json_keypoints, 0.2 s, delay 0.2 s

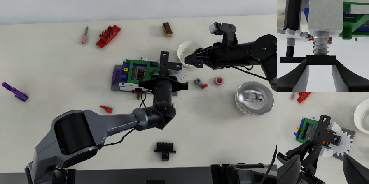R 340 -178 249, 39 53 -75, 23 -85 -48, 60. L 349 -84 143, 86 -12 -49, 12 99 -3, 32. Camera -17 -1 830, 40 1 -92, -2 -100 -2
{"right": {"points": [292.2, -242.0, 338.7, 330.3, -144.3, 268.0, 348.7, -211.9, 229.6]}, "left": {"points": [245.6, -69.3, 201.4, 352.5, -58.2, 142.2, 346.1, -109.6, 143.7]}}

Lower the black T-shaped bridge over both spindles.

{"right": {"points": [292.1, -241.9, 338.8, 330.1, -144.1, 268.3, 348.6, -211.8, 229.7]}, "left": {"points": [244.7, -69.3, 176.5, 349.0, -74.0, 116.5, 346.4, -93.8, 116.8]}}
